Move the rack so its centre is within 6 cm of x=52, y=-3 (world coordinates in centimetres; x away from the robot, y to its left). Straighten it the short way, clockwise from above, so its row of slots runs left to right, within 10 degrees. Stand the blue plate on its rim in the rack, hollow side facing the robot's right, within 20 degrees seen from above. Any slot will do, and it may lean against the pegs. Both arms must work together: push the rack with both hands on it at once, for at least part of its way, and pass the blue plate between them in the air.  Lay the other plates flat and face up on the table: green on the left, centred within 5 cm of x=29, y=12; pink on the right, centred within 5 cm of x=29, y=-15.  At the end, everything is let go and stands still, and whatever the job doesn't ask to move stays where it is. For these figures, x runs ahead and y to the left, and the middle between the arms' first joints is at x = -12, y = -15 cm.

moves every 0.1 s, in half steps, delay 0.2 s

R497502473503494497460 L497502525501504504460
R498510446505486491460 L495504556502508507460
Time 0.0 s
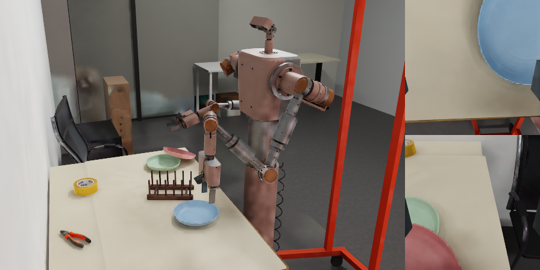C520 R451688786411532468465499594078e589669850 L506692586497600502467497594078e566673600

R494510412508478490463 L493508583501510509464
R490512392511472487479 L491510601502512511479
R490510377512468485492 L490510615503516514491
R487510372514468486500 L488508619503516516500
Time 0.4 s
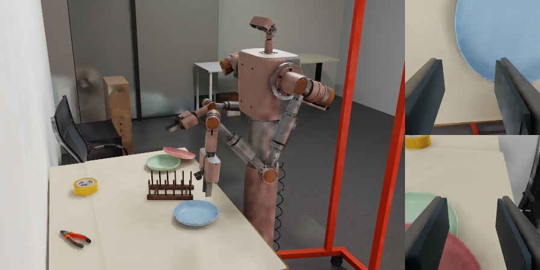C520 R449689773417538460455496589027e578675848 L504692597492600501472497596028e567676605

R486506369513468488500e375550435 L489510622501516515500e526522535
R488510370511466487500 L489510624501516515500e525518524
R488510370512468485500 L489510622502520518500
R489510368514468484500 L490508620501520520500
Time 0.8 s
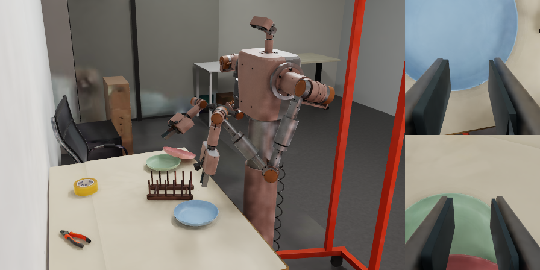C520 R446691748432550447435492576022e553685839 L501694620481598503483494598023e571680615

R489506366514466486500 L491508618500524523500
R489508368512466485500 L492508614501528526500e538514490
R491510369512466485500 L495508607502532530500e547514470
R493510368514466484500 L495508596500536534500
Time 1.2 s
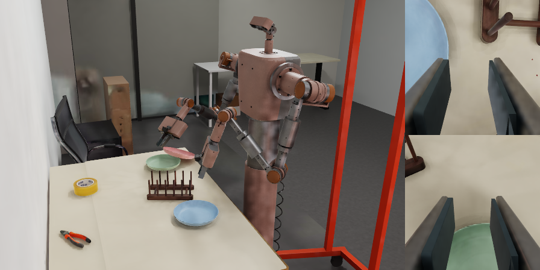C520 R443694721451562439419492558022e526687821 L497696644465594506499493600023e578684619

R493510374514468484500 L497508589500534534500
R493508380514470486500 L498508582500532534500
R496508407510478489500 L499506566500528528500
R500506423508482490500 L502508552501522522500e559514519
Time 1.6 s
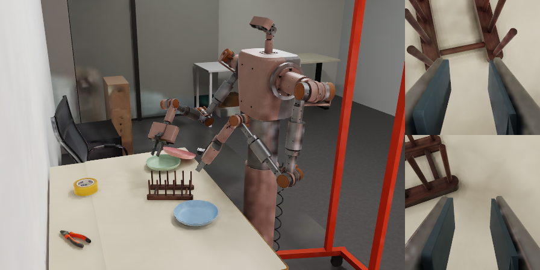C520 R440696696472572437407496537022e506681801 L494697663445582517525497597023e588687615

R504506459505490493500 L502504529500510511500e540512532
R507506488 L504502512
R507504498
R508506501
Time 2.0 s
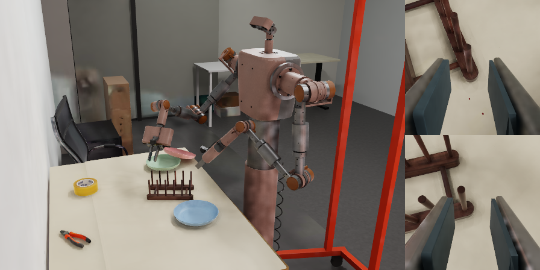C520 R438696683481576438404499527022e497674789 L495697672437574524538502593023e597689615

R508506501
R506506500
R504504499
R504502501
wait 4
R502512490 L490512503
R501524479 L482524504
R502534471 L474536507
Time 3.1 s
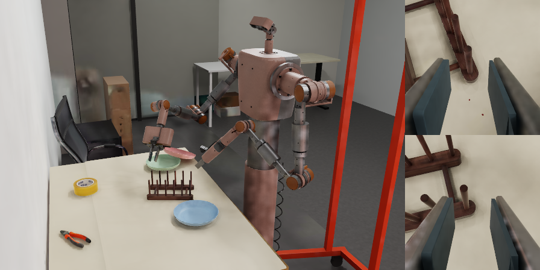C520 R439696683482576438404500527022e497674789 L494698672437574524537501593023e597689616

R502540467 L469542508e507504528
R500538470 L469540510e505506532
R498536471e492494493 L472538511
R496530477e488492498 L478528509
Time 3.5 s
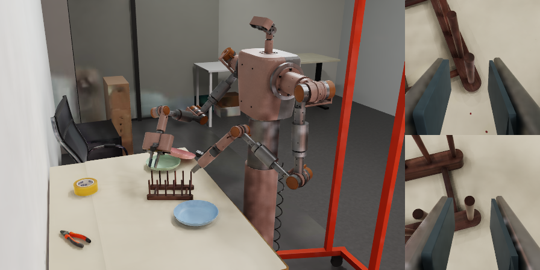C520 R439703677482576438404500527022e498674786 L489705673437574524538501593023e597689618

R496522482 L481522506
R497512490 L490512503
R499504497 L497504501
hold
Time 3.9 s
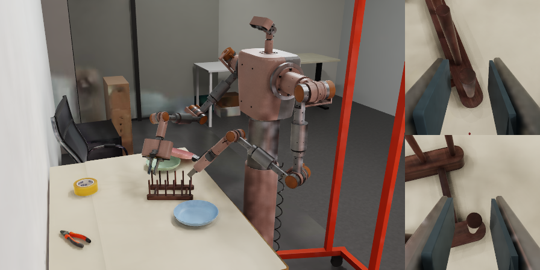C520 R439709673483577438404500527022e497673785 L485710675438574524537501593023e597689620

hold
hold
R500500500500500500484 L500500500500500500484
R500500500500500500484 L500500500500500500484
hold
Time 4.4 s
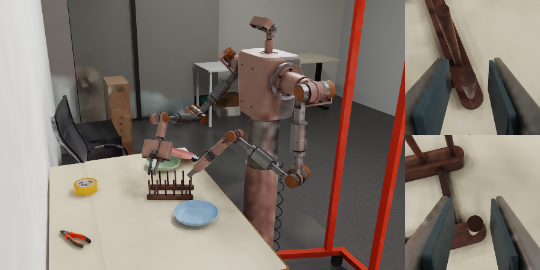C520 R439710673483577438404500527016e497673784 L484711675438574524537501593017e597689620

hold
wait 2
R501500504 L497500490
R498500510500502500500 L495500479
R499502515500504500500 L492500465501500498500
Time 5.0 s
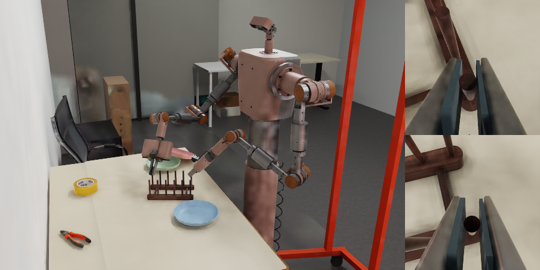C520 R439710673483576438404500527008e497673785 L484711675438574524537501593008e596689620

R500500517500504500500 L489502455
R503500516502504501500 L482500444499498497500
R505502515503506499500e495502519 L482500440
R509502512503506499500e496502518 L478498437
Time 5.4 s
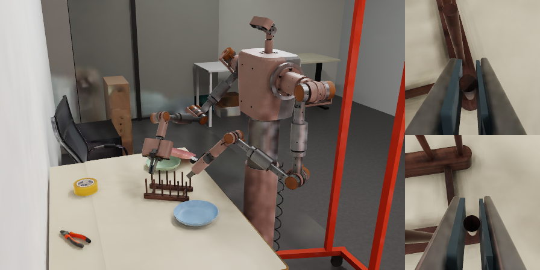C520 R438709675480576438405500530008e498674786 L483711669439575526539500592008e595688615

R512502507502504501500 L477498436499498497500
R515500501502504501500 L475500435
R518500498502504501500 L470498431
R517500494502504501500 L468498431499498497500
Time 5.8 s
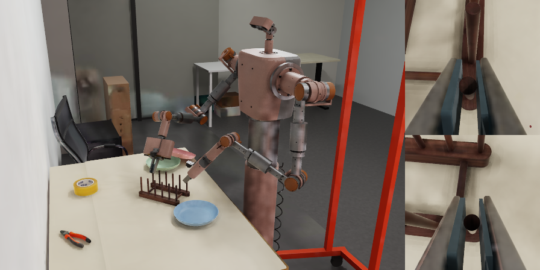C520 R439709677478577440406500535008e498675788 L479711657440576526539500592008e593686607

R519502488500504500500 L467498428
R523502483502504501500 L464498425499498497500
R525502479502504501500e499496491 L464500429
R524500475502504501500e495494490 L463500433499498497500
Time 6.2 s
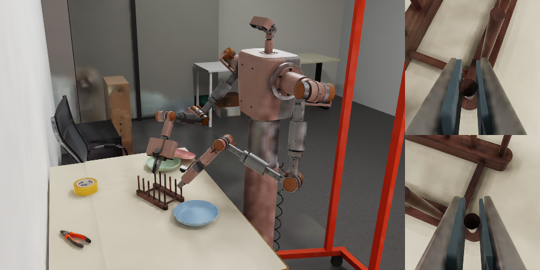C520 R442709676475578442408500539008e500676787 L473711644442577525539499592008e588682598

R525502473 L463500433
R520500475502500501500 L469498446
R516500478502502501500 L473498456498498499500
R509500488 L486500476
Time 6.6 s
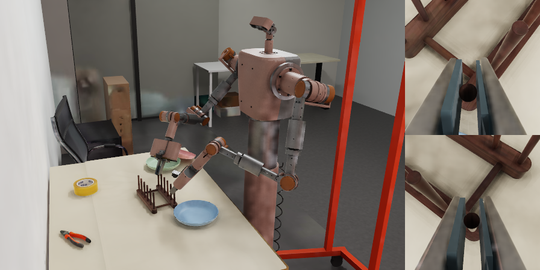C520 R447709671473578443410500543008e500675784 L465711631443578525539499592008e584678591

R506500496e492496504 L495498490
Re489496507
hold
hold
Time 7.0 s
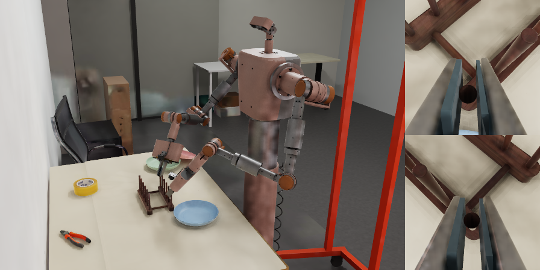C520 R449709669473578444410500543008e501675783 L463711627443579524538500592008e582676589

hold
R489500496500500500510 L489500496500500500511
R479500492500500500510 L477500492500500500511
R467500490 L468500488
